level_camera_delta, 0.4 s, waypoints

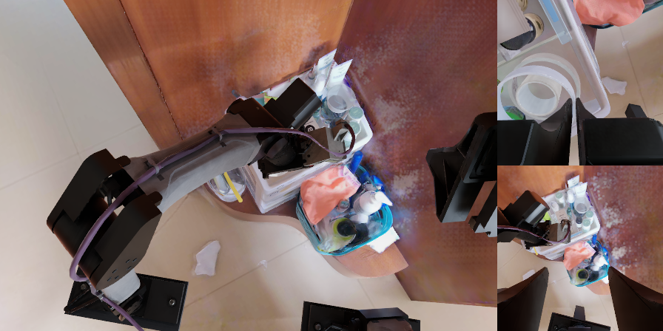R 204 326 119, -7 51 85, 100 0 8, 60. L 62 731 236, 39 92 4, 7 1 -100, 4. Camera 1028, 0 95 31, 100 0 0

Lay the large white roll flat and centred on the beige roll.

R500499504501501501501 L502513497498500500496
